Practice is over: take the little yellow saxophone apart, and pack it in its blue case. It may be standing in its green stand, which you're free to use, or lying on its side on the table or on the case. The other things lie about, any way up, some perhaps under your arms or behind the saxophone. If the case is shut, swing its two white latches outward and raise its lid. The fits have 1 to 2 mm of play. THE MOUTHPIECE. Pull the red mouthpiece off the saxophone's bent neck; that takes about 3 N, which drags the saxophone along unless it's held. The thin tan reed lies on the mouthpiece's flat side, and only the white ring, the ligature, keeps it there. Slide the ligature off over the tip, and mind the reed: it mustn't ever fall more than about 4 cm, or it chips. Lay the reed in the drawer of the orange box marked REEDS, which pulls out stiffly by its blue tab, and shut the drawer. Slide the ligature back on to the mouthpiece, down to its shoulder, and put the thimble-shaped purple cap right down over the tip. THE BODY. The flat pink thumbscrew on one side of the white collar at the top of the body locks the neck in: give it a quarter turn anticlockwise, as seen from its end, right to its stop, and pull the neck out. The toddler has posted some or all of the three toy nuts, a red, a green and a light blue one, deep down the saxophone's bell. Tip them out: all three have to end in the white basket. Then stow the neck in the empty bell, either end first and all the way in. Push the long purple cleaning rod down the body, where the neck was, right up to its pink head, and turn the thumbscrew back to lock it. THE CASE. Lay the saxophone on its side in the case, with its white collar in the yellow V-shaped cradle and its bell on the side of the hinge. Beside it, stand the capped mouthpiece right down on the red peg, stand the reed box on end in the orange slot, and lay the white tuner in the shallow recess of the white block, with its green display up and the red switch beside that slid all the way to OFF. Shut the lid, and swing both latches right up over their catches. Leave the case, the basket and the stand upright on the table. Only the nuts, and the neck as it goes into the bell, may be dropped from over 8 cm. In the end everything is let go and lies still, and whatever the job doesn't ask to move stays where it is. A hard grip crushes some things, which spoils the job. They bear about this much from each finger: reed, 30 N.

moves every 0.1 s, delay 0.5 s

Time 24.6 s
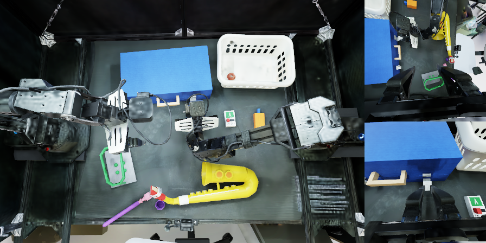C578 R509708312494556583600501507014 L471654276547588492509487401060

hold
hold
hold
hold
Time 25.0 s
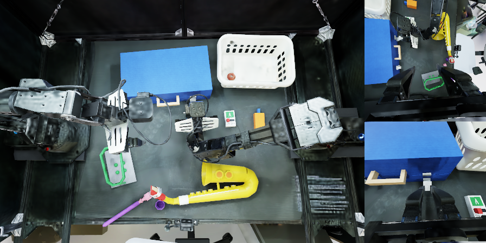C578 R509709312494556583600501507014 L471654276547588492509487401060

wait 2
R501499501500500500515 L499506505500495501468
R501499500500500500515 L497511509500490501468
R500498500500500500510 L495520514500484502480
R499497500 L493526518500481503500
R499490495 L491529519501480504500
R499485491 L491529520501479504500
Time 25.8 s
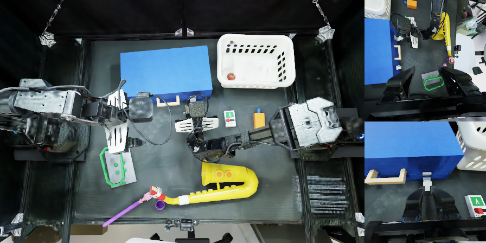C578 R509710312493556582600500508016 L472654276547588492509486401054

R499472486 L491528519501480504500
R497460482 L492527518501481504500
R495462482500499503500 L493523515502486504500
R495460487500500503500 L493523514502487504500
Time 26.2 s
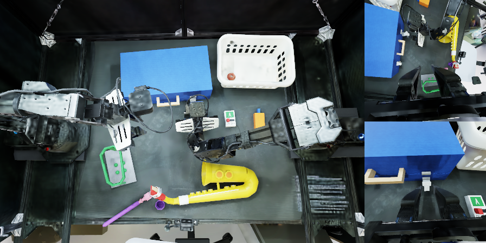C578 R510710312494557582600500508027 L471658279547588499526486404029

R494456491499499503500 L493523514502487504500
R494454494499499504500 L493523514501487504500
R494453495499499504500 L492523514501486504500
R495452496500500503500 L492524515501485505500
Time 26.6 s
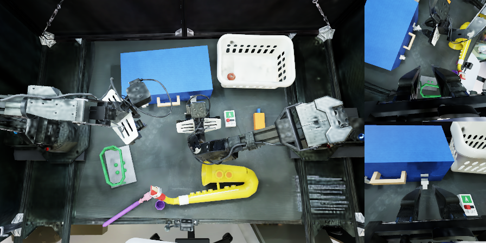C578 R511703310496556583600497507028 L468666286543590512552487415029

R495453497500500503500 L492523515501485505500
R495467497500499503500 L492525517502483505500
R495481497499499504500 L490528519502480505500
R495490497499499503500 L489529520501479506500
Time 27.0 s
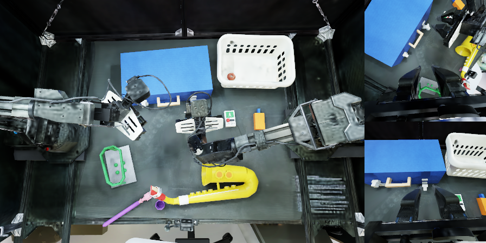C578 R511691308496556583600497507028 L467671289539590519565488425029

R495491497499499503500 L489528521501478506500
R495491496499499503500 L488527520501478506500
R495491496499499503500 L488526519502478506500
R496493497 L488526518502478507500
